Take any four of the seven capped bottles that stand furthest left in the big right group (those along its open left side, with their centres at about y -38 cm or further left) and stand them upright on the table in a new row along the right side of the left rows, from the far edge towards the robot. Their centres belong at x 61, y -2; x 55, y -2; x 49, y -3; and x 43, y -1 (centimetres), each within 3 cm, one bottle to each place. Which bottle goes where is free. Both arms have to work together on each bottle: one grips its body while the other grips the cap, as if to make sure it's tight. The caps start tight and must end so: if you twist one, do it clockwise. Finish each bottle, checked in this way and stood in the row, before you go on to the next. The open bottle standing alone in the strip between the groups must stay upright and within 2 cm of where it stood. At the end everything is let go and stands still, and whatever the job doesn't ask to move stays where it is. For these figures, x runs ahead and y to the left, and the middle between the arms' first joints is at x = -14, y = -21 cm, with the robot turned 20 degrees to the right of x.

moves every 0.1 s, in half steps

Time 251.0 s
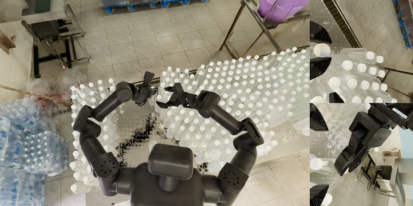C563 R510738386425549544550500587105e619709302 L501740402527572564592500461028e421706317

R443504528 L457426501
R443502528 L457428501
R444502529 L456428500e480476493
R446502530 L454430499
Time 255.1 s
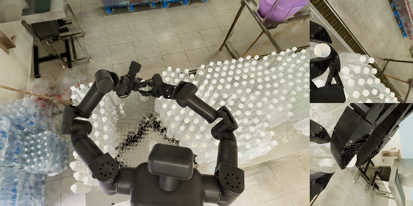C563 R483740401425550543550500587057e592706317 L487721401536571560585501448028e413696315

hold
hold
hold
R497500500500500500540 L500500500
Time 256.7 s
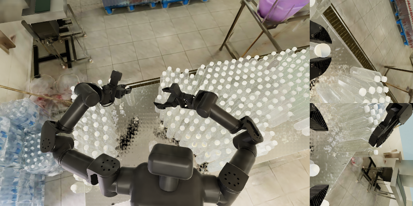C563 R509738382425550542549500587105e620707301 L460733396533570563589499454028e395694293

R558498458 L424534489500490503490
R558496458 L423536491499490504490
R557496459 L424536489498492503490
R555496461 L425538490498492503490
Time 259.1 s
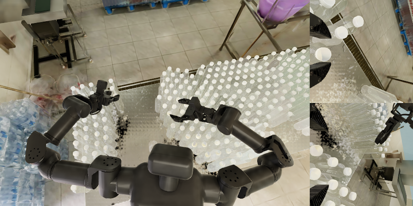C563 R532737362425550543550500587105e640701277 L436750393527571565592500462050e388688278

L498504499
hold
hold
L497480498
L496458495
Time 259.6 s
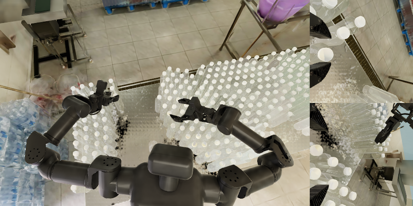C563 R532737362425550543550500587105e640701277 L436750393527572564592500462050e388688278

L518432496
L539422494
L562448493
L571478497
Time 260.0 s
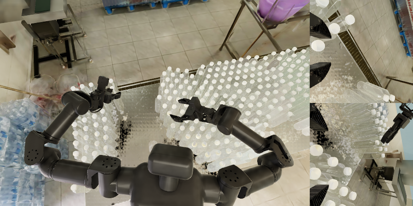C563 R532737362425550543550500587105e640701277 L441738391525571565593501463050e388687279

L577500492
L576500494
L576500491
L576500491
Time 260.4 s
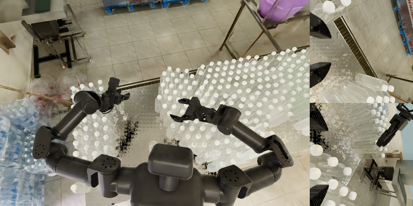C563 R532737362425550543550500587105e640701277 L457739390526571565593501463050e392693287

L576500491
L576502491
L577502492
L577500492e532540538
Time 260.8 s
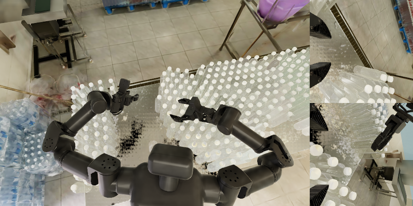C563 R532737362425550543550500587105e640701277 L471740389526571565593501463050e397699294

L577500492e535540537
L576500491
L576502491
L576502491
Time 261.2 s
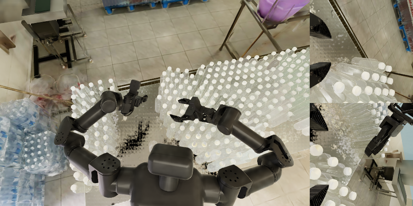C563 R532737362425550543550500587105e640701277 L485740387526571565593501463050e405706302

L576502491
L574500490
L570500492
L559502493
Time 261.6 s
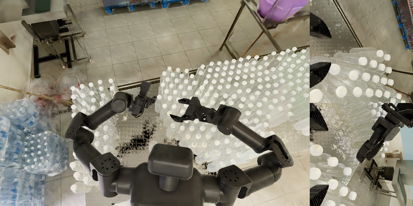C563 R532737362425550543550500587105e640701277 L499741386526571565593501462050e413710309

L546502494
L538500495
L532498496
L527500497
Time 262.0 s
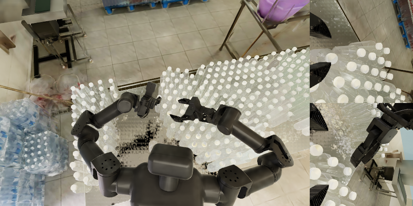C563 R532737362425550543550500587105e640701277 L506741385526571565592501462050e418712312

L521500498
L518500499
L517498500
L516498499
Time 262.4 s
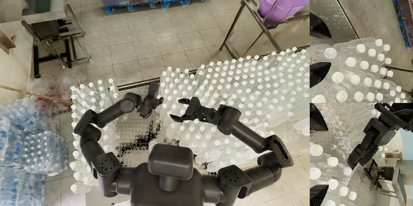C563 R532737362425550543550500587105e640701277 L509741384527571565592500462050e420713314

L516498499
L513498499
L507498500
Le494492501
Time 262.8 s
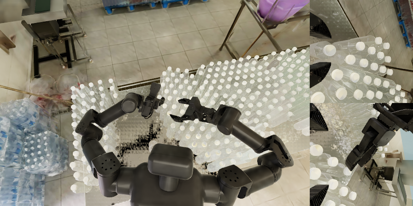C563 R532737362425550543550500587105e640701277 L511741384527571565592500462050e422713314

Le494492501
hold
hold
hold
L504512508
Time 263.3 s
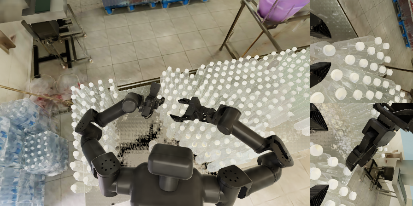C563 R532737362425550543550500587105e640701277 L512741385527571565592500462050e422713315

L507526517
L510544527
L514554532
L508538520500500500464
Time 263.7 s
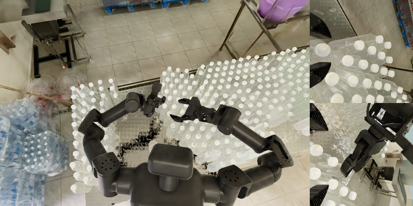C563 R532737362425550543550500587105e640701277 L514748390527570565592500461050e424715315

L503518507500500500464
L500506503500500500473
L499504502499500502487
R483502510 L493494500499500502487
